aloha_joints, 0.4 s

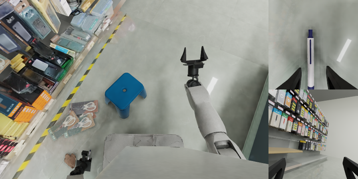R joints -3 -13 8 66 0 54 -8, 642 -272 526, 84 8 54, 0 -99 14, 89. L joints -30 5 24 -47 -18 -7 23, 4 412 17, 34 -5 -94, -12 -99 1, 38. Torso joints -614. Base. Camera 164 61 1156, 34 0 -94, 1 -100 0
[-0.520, 0.081, 0.419, -0.818, -0.306, -0.117, 0.395, 0.42, -0.057, -0.219, 0.137, 1.150, -0.008, 0.949, -0.143, 0.99, -0.614, 0.000, 0.000, 0.000]

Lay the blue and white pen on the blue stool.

[-0.520, 0.083, 0.418, -0.816, -0.306, -0.119, 0.391, 0.37, -0.057, -0.219, 0.137, 1.150, -0.008, 0.949, -0.143, 0.99, -0.614, 0.000, 0.000, 0.000]
